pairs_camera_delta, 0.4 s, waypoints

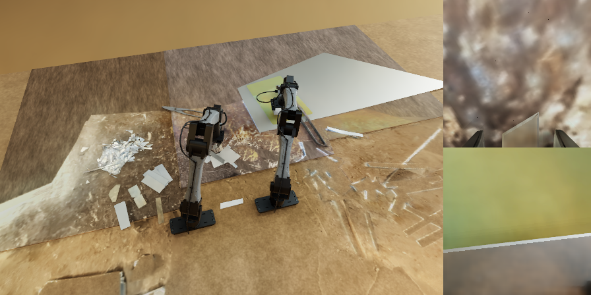R 343 -233 1542, -4 28 96, 100 -7 7, 77. L -39 -15 1412, 0 60 80, 99 10 -7, 38. Camera 1130, 0 -60 -80

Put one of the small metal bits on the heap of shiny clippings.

R: position x=-2 y=+2 z=+10 rotation rx=+0.7 ry=+0.2 rz=-0.1 grip=-5 | L: position x=-1 y=+8 z=+1 rotation rx=-1.2 ry=+0.5 rz=+0.9
